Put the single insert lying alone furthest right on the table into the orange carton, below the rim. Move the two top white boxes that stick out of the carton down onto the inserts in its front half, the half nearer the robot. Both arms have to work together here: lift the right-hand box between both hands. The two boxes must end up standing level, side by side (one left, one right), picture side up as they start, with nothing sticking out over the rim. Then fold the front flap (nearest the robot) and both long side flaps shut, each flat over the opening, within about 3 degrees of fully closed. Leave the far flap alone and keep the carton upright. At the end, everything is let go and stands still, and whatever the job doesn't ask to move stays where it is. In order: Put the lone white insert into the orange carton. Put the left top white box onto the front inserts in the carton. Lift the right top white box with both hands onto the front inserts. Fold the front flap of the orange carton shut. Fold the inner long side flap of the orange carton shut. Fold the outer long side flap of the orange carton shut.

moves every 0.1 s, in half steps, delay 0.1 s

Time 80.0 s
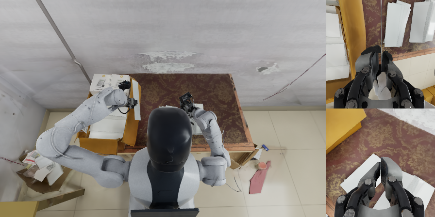C562 R533745397447542574581498559000e600775307 L458733385525590536597475497001e394665298

Re536478502 L435494486505500523499
L433496488504500525499
L429498487504500527499
L437500488503498523499
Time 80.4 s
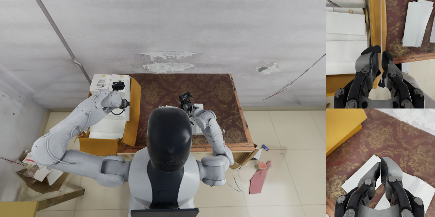C562 R533745397447542574581499559000e603772308 L444732382508592539600494495001e393663292

Re528480500 L437502486503498523499
Re534476501 L429504485502498527499
L433504486500498524499
L435510486498498524499
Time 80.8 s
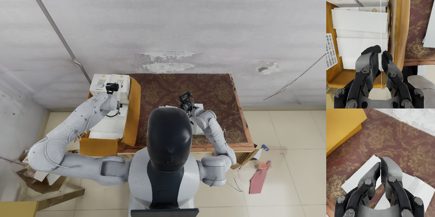C562 R533745397447542574581498559000e606770308 L431732380491591541599511496001e393662287

L431516485496498526499
Re522482499 L434520484494498523499e501498492
Re526480500 L434526484490496523499e502498500
L436534484489494521499
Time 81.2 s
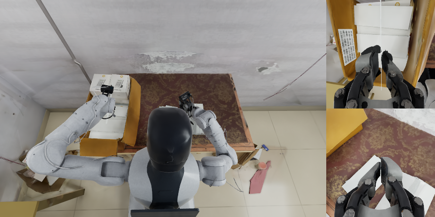C562 R533745397447541574581498559000e607769308 L417736378475589538596529497001e395660285

L434538484488494523499
L436542484486494522499
L438546484484494522499
L438546484485492520499
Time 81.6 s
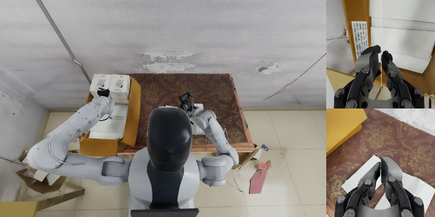C562 R533745397447541574581498559000e609768308 L404743375459587529590543497001e397659288

Re516486500 L461528490490494511499
Re516486500 L469534493488494510499
L460548496486492514499
L454564495481490515499
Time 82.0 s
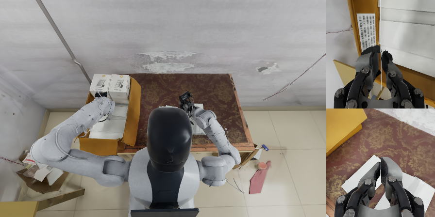C562 R533745397447542574581498559000e610767308 L396751374450584520586551497001e400658295

L470540495489494508499
L480544499489494506499
L481556503487492508499
L482564501485490508499
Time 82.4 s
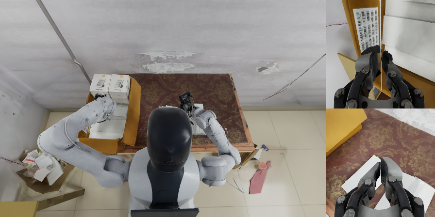C562 R533745397447541574581498559000e610766308 L391761374444583509583556497001e402660306

L486548502489492504499e505528549
Re510490500 L490538500493496503499e499524534
Re510490500 L494532501496496501499
L496530501496498501499
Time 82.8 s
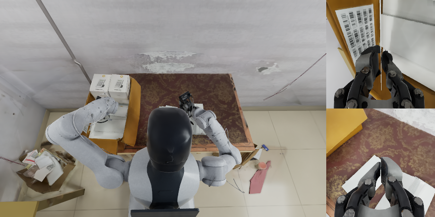C562 R533745397447541574581498559000e611766308 L388770374442581502581558497001e403665314

L496524501
L498516500498498502499
L498512500
L500514502
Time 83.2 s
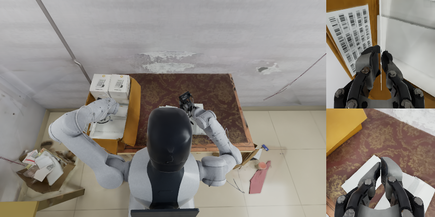C562 R533745397447541574581498559000e612765308 L388774374441581500581559497001e403667318

L500516500
L500516500
L498512500
L498506500
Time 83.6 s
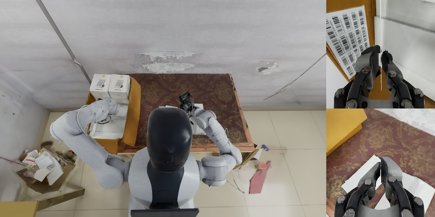C562 R533745397447541574581498559000e612765308 L388776374441581500581559496001e403668319

hold
hold
hold
L506502501500500500540
L512502500500500500540
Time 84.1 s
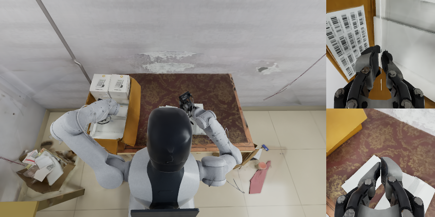C562 R533745397447541574581498559000e612765308 L388777374441581500581559497010e403669319

L512500500500500500540
L512500498500500500532
L512500498498500500537
L512500498498502500526
